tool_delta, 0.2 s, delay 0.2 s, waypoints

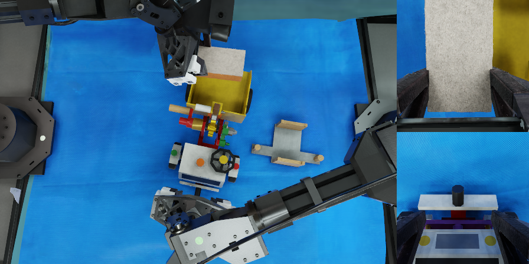R 2 590 -10, 7 96 26, -98 1 21, 62. L 22 497 265, 53 85 -3, -12 5 -99, 48. Camera 657, 1 97 23, 100 -1 0

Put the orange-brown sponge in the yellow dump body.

R500500497499500501501 L507505520494501506458
